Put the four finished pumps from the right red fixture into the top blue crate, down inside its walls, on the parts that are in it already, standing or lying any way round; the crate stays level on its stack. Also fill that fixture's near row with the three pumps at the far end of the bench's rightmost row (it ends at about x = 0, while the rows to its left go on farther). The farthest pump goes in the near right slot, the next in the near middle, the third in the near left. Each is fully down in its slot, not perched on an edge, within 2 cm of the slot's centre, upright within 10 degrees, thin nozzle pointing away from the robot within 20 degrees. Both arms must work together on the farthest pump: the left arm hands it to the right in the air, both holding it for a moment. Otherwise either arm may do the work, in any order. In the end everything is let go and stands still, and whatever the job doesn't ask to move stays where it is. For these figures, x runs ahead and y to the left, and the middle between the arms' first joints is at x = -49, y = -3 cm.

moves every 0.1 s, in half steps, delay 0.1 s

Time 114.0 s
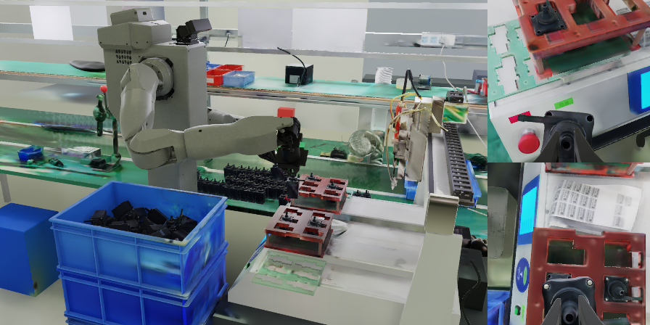C520 R536650618513586549597500474012e421618587 L535678730560559445432501427011e447664852

R360454456497482499490e373434462 L507466421499526498490e598500477
R350462453498482501490e364428467 L507470425500524500490e602490482
R345466455498480501490e361420475 L506470430502526499490e606484480
R337476456499478503490e355412481 L509470431504528499490e606482476
R330476456499478503490e349400490 L507470427504528500490e607480471
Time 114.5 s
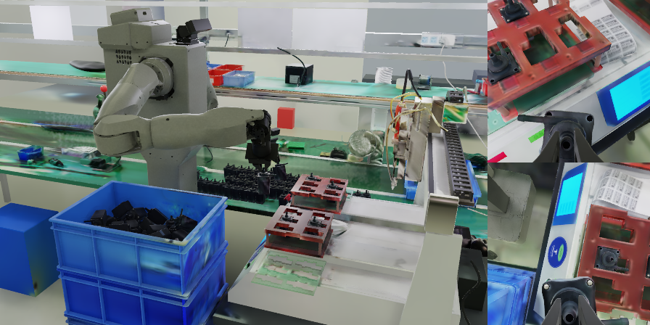C520 R510643611507586550599498488012e398606581 L536672714548559436419502441011e467663847

R324480452499478503490e344386500 L506472430504528500490e606476469
R316482451499476503490e340372510 L506472430504528500490e605470468
R307490450499476503490e337358522 L507472431504528500490e603466468
R300488448500474500490e338346534 L506474436504528500490e601462467
R290488445499474498490e338330547 L506474436504526500490e598458466
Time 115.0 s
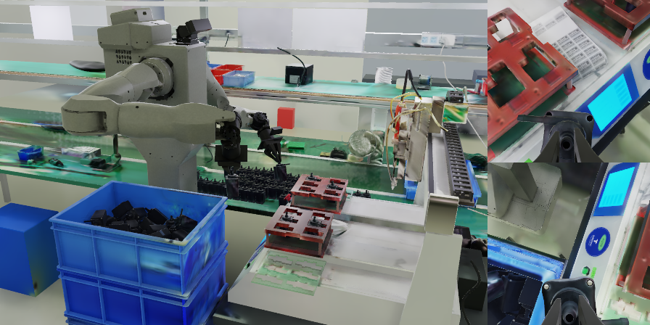C520 R484641604501587550600498501012e376589581 L536668701535561429410502457011e485658841

R276500446499472503490e345320559 L508474440506526498490e596456465
R266504448500470504490e352312572 L507474438506526498490e593454464
R256500445499468503490e360308583 L507474438504526500490e592452460
R249498443501466502490e368308593 L507474438504528500490e590450456
R240498442501466502490e375316601 L508472435504528500490e589448452
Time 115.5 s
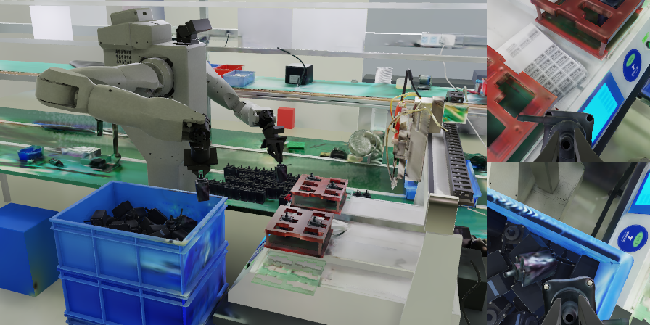C520 R458643597494587549599498515012e357570588 L536664690523563426404503473011e501651835

R250518447501468502490e390346596 L509470431506528500490e589446446
R264536450501470502490e402380587 L505468428504528500490e587444440
R309566462501476504490e432432559 L503468422504530500490e588440431
R366590477501486504490e462480529 L504468418506532500490e588436425
R445578490 L508468412508532499490e587432417
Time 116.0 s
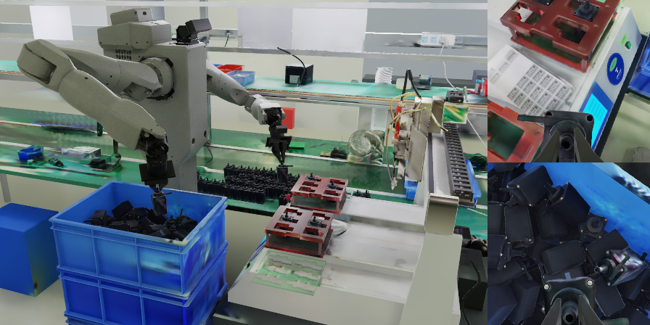C520 R418658588482586547595503531012e345556597 L536660679508566425400502491011e516641825

R522554502500500494490 L508468407508532499490e586428409
R521544505 L509470403510532498490e583424397
R499542503 L509472398512530498490e581418389
R502520499500500500517 L512476393516528496490e577416378
R506502498499500498517 L512480387518528496490e571412367
